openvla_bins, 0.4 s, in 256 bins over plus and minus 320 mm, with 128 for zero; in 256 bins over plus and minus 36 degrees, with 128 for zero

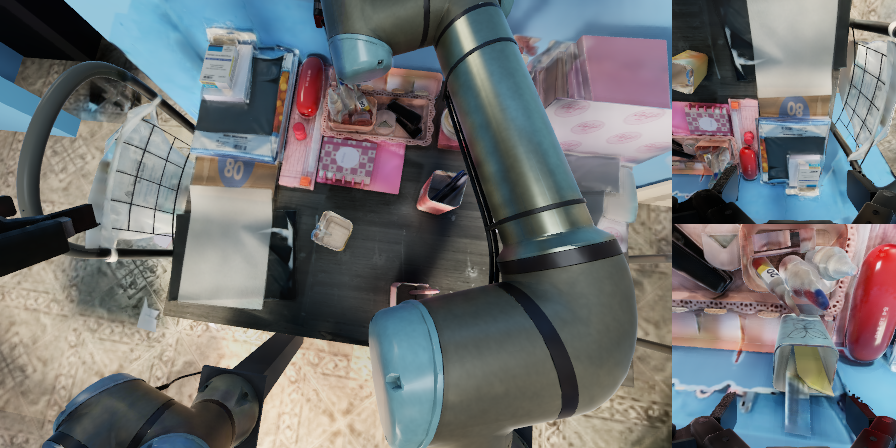R 42 -412 570, 14 -26 95, -99 -9 12, 88. L -293 -15 276, 13 -34 93, -99 -12 9, 88. Camera 688, -7 -16 -98

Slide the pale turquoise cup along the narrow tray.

114 130 139 131 128 126 255 128 128 128 128 128 128 255
